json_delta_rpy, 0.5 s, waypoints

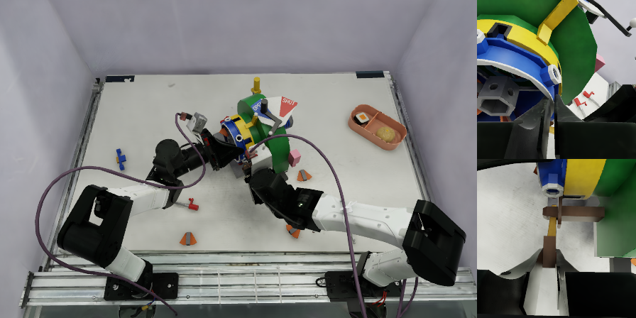R 254 -9 134, 78 38 -50, 45 -89 2, 14. L 323 34 200, 47 -88 6, -77 -37 52, 5. Camera -165 18 971, 51 2 -86, -1 -100 -2

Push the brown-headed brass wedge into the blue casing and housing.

{"right": {"position": {"x": 5.1, "y": 1.3, "z": -0.3}, "rotation": {"roll": 1.1, "pitch": -2.0, "yaw": -0.9}, "grip": 0.00}, "left": {"position": {"x": -0.8, "y": 0.1, "z": 0.4}, "rotation": {"roll": 0.1, "pitch": 0.0, "yaw": 0.3}, "grip": 0.00}}
